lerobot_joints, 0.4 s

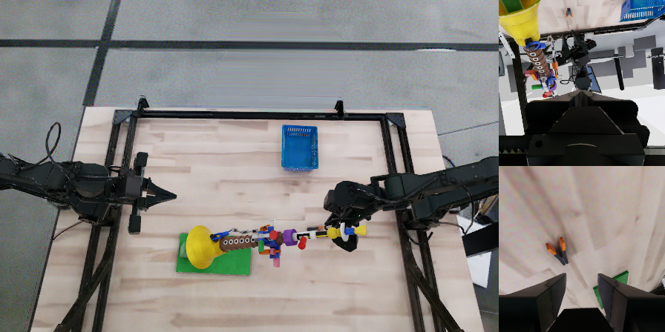R joints 3 66 30 -22 -11 26, -44 -191 79, -21 51 -83, -89 25 38, 35. L joints -13 26 30 -23 -14 2, -14 214 249, 4 -95 -30, 99 1 11, 0. Camera -296 25 1045, 42 0 -91, 1 -100 0
{"right_j1.pos": 2.6, "right_j2.pos": 65.9, "right_j3.pos": 29.7, "right_j4.pos": -22.4, "right_j5.pos": -10.8, "right_j6.pos": 26.2, "right_grip.pos": 44, "left_j1.pos": -12.5, "left_j2.pos": 25.8, "left_j3.pos": 29.5, "left_j4.pos": -22.7, "left_j5.pos": -14.4, "left_j6.pos": 2.4, "left_grip.pos": 0}

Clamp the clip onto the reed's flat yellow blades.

{"right_j1.pos": 6.0, "right_j2.pos": 66.3, "right_j3.pos": 28.6, "right_j4.pos": -22.3, "right_j5.pos": -4.2, "right_j6.pos": 22.3, "right_grip.pos": 45, "left_j1.pos": -6.9, "left_j2.pos": 19.1, "left_j3.pos": 27.6, "left_j4.pos": -24.4, "left_j5.pos": -7.7, "left_j6.pos": 1.5, "left_grip.pos": 0}
